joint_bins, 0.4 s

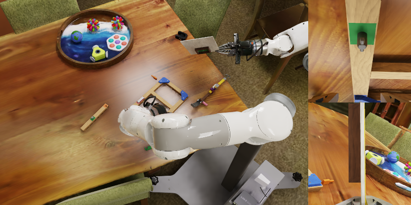R joints -33 -1 -21 -114 26 -40 -17, 393 -164 171, 71 70 -9, 67 -62 41, 3. L joints -22 -33 70 -87 117 26 43, 375 197 64, 3 -71 -71, 100 5 0, 32. Camera -33 693 1204, 36 -36 -86, -71 -70 0

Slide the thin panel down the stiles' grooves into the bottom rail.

132 134 132 119 177 130 169 0 128 128 128 128 128 128 128 100
